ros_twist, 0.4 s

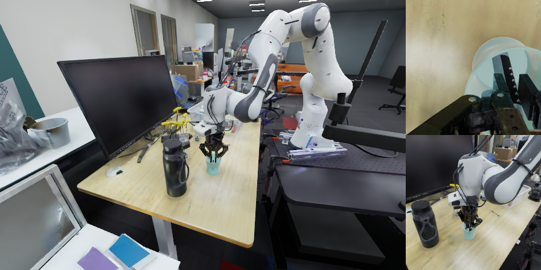R 501 289 64, -1 -1 -100, -100 -1 1, 16. Camera 452 903 531, 14 -87 -47, -99 -16 0

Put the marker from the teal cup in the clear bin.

twist: {linear: {x: 0.001, y: 0.000, z: 0.114}, angular: {x: 0.00, y: 0.00, z: 0.00}}
gripper: {position: 0.000}
